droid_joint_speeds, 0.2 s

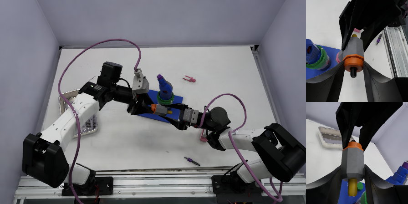R joints 37 82 22 74 -42 -23, 235 -1 216, 18 97 18, 83 -24 51, 38. L joints -24 80 66 -32 64 40, 242 45 239, -9 -95 -31, -99 7 7, 34. Camera -155 47 969, 50 -1 -87, -1 -100 1

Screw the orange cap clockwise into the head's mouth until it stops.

[0.00, 0.00, 0.00, 0.00, 0.00, 0.00, 1.00, -0.01, -0.04, -0.04, 0.03, 0.00, 0.20, 1.00]
